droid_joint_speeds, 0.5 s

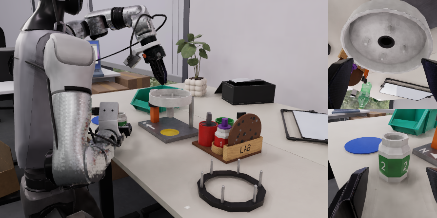R joints 1 -28 58 -12 6 -14 -2, 161 73 43, 54 84 -7, 84 -54 1, 63. L joints -110 55 -79 11 32 -70 -38, 298 37 173, 24 -35 -91, 59 80 -15, 75. Camera -116 -660 327, 49 82 -29, 86 -51 0

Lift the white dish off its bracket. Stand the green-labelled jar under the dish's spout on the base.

[0.00, 0.00, 0.00, 0.00, 0.00, 0.00, 0.00, 0.24, 0.05, -0.14, 0.06, -0.05, 0.29, -0.05, 0.07, 0.10]
